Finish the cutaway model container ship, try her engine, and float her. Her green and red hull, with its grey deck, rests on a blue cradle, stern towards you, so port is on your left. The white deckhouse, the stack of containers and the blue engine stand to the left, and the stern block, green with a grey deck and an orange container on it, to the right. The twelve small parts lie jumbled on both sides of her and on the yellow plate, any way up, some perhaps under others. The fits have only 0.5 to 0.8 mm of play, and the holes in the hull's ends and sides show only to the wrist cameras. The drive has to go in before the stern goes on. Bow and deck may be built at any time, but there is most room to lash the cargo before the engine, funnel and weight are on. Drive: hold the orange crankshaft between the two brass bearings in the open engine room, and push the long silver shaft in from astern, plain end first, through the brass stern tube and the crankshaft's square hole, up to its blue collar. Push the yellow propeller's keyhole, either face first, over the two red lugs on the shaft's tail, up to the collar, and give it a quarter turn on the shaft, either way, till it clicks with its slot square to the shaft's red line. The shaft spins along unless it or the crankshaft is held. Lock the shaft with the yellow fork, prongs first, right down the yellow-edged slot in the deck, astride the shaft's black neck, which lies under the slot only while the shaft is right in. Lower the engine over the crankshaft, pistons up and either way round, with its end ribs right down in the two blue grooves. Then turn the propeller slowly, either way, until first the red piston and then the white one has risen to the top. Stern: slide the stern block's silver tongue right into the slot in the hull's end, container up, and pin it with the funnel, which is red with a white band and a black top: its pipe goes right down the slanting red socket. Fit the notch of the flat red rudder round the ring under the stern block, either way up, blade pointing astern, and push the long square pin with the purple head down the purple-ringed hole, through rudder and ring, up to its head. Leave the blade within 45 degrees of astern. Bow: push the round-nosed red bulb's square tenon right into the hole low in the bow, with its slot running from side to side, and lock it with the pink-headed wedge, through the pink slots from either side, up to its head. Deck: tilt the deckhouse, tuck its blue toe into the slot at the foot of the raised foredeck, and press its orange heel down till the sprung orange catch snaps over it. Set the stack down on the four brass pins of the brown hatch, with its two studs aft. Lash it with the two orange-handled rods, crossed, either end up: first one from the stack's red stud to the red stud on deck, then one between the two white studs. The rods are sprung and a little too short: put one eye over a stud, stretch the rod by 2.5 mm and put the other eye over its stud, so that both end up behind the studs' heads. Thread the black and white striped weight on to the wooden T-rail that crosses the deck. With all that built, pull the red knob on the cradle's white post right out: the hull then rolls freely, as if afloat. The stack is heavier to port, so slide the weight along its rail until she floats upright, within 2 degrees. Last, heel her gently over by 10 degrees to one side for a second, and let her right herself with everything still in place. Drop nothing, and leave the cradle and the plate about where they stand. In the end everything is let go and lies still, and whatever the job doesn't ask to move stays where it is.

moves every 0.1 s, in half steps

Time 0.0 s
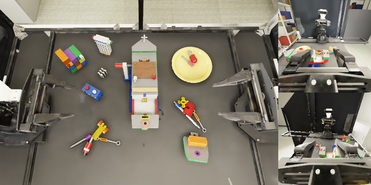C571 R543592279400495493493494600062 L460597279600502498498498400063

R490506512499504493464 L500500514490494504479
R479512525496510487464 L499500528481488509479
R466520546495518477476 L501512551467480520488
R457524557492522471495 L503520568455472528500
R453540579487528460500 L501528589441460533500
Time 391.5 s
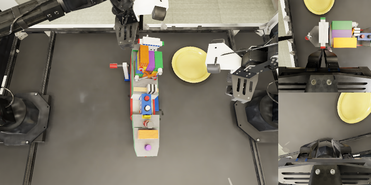C571 R570626298500600499529501596041 L496617334526597499501499400000

hold
hold
hold
hold
hold
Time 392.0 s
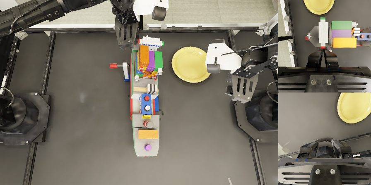C571 R570626298500600499529501596041 L496617334526597499501499400000

hold
hold
hold
hold
hold
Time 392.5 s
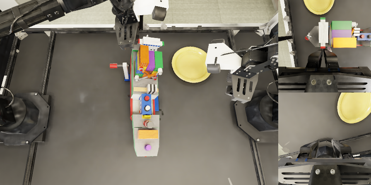C571 R570626298500600499529501596041 L496617334526597499501499400000

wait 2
L496500501
L493498501
L490502501
L486502500
L484502501
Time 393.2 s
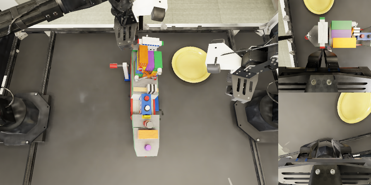C571 R570626298500600499529501596041 L496617334526597499501499400000

L484502504
L484504504
L484506504
L483504505
L481504506
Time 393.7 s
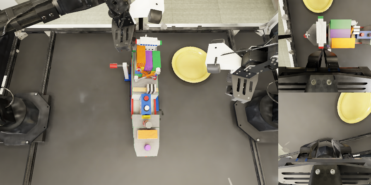C571 R570626298500600499529501596041 L494617333526597499500499400000

L483504508
L480504508
L481504506
L483504508
L483506508
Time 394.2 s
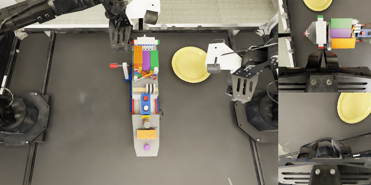C571 R570626298500600499529501596041 L492618333526597499500499400000

L483506508
L477506508
L471504508
L463504507
L457504507
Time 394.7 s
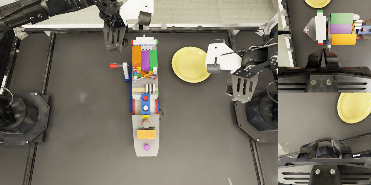C571 R570626298500600499529501596041 L487619332526596499500499400000

L442504508499498501540
L432504506499498501540
L447504508500498500530
L453506508500498500510
L455508504
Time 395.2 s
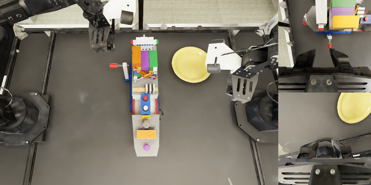C571 R570626298500600499529501596041 L477618333527596499500499400040

L455508504
L459508506
L473508506
L477508505
L476508503
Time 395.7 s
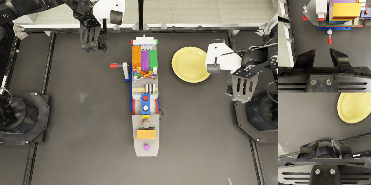C571 R570626298500600499529501596041 L472618333527596500500499400040

L473508506
L476508506
L474510505
L476510503
L483510505
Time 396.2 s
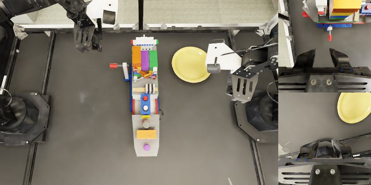C571 R570626298500600499529501596041 L468618333527596500500500400040

L489510505
L490510504
L491510505
L491510505
L493510504
L493508504
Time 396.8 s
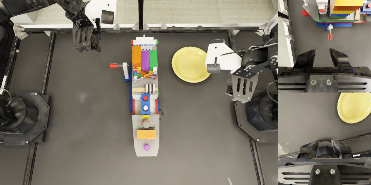C571 R570626298500600499529501596041 L467618333527596499501499400040

L497504503
L499504501
hold
hold
hold
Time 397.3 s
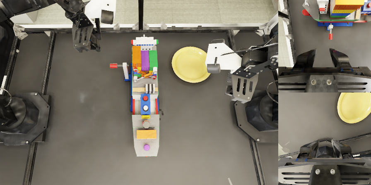C571 R570626298500600499529501596041 L467619333527596499501499400040

hold
hold
hold
hold
hold
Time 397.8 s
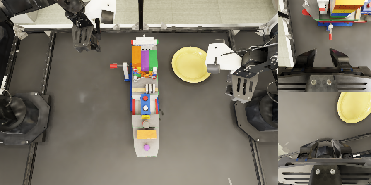C571 R570626298500600499529501596041 L467619333526596499501499400040

hold
hold
hold
hold
hold
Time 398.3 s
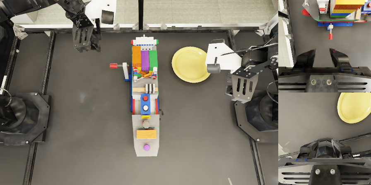C571 R570626298500600499529501596041 L467619333526596499501499400040

done
